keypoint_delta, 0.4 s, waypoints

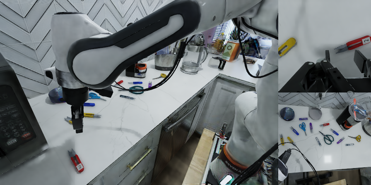R -192 362 339, -9 99 -4, 34 -1 -94, 48. Camera 478, 3 53 85, 100 -5 0

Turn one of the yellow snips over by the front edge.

R482512544499493528425494513
